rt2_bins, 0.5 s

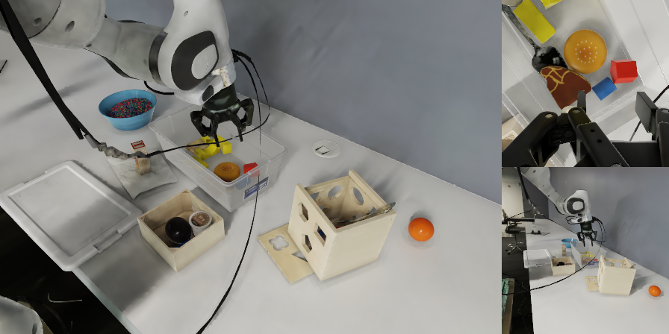R 595 110 144, 18 0 -98, 78 -61 15, 51. Camera 89 -397 661, 58 50 -64, 65 -76 -1

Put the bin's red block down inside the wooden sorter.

0 139 118 101 126 125 123 104
